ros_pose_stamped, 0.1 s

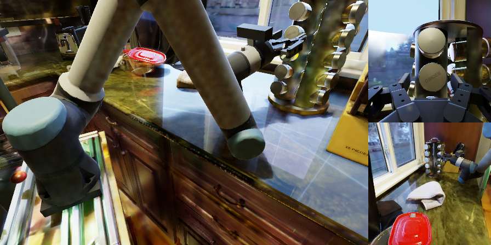R 678 -50 232, 97 8 23, 8 -100 0, 66. Camera 144 -453 355, 34 75 -57, 90 -44 -5
pose: {position: {x: 0.6782, y: -0.0504, z: 0.2320}, orientation: {x: -0.620, y: -0.026, z: -0.783, w: 0.033}}
gripper: {position: 0.0659}

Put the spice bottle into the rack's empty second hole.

pose: {position: {x: 0.6607, y: -0.0521, z: 0.2370}, orientation: {x: -0.619, y: -0.026, z: -0.785, w: 0.033}}
gripper: {position: 0.0658}
